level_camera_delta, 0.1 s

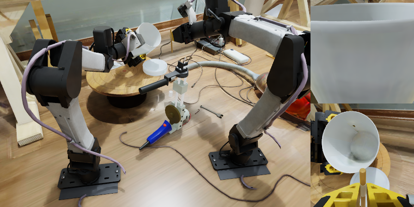R 71 295 724, -80 38 46, 54 14 83, 5. L -74 353 765, 64 10 76, 49 71 -51, 92. Camera 615, 0 67 74, 100 0 0

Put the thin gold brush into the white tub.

R489463489513489505495 L500500500500500500495
